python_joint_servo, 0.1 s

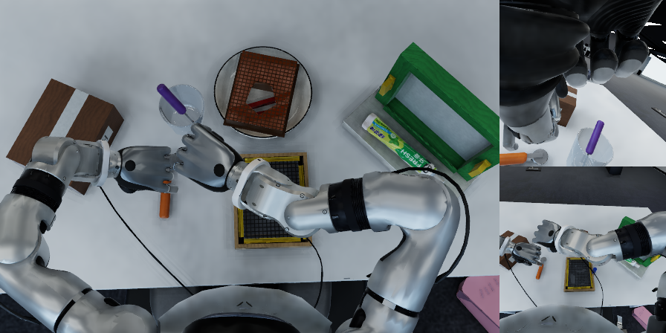R joints -97 -41 97 -33 -12 36 8, 266 77 186, 26 18 -95, -32 -91 -26, 35, tips 5 -69 138, 4 -117 137, 13 -74 87, 27 -78 83, 40 -81 75. L joints -57 67 -76 21 69 -60 37, 254 161 59, 0 1 -100, 1 -100 -1, 31, tips -5 73 134, -6 118 133, 5 79 82, 19 82 79, 34 82 75. Camera 61 -6 947, 25 1 -97, 4 -100 0
right.servo_j([-1.690, -0.711, 1.701, -0.576, -0.213, 0.623, 0.146])
right.gripper.move(0.035)
right.move_thumb(0.005, -0.069, 0.138)
right.move_index(0.004, -0.117, 0.137)
right.move_middle(0.013, -0.074, 0.087)
right.move_ring(0.027, -0.078, 0.083)
right.move_little(0.040, -0.081, 0.075)
left.servo_j([-0.994, 1.161, -1.320, 0.361, 1.199, -1.046, 0.644])
left.gripper.move(0.031)
left.move_thumb(-0.005, 0.073, 0.134)
left.move_index(-0.006, 0.118, 0.133)
left.move_middle(0.005, 0.079, 0.082)
left.move_ring(0.019, 0.082, 0.079)
left.move_little(0.034, 0.082, 0.075)

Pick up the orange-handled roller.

right.gripper.move(0.039)
right.move_thumb(0.005, -0.070, 0.138)
left.servo_j([-0.958, 1.102, -1.329, 0.404, 1.228, -0.996, 0.654])
left.gripper.move(0.034)
left.move_thumb(-0.004, 0.074, 0.134)
left.move_index(-0.006, 0.117, 0.133)
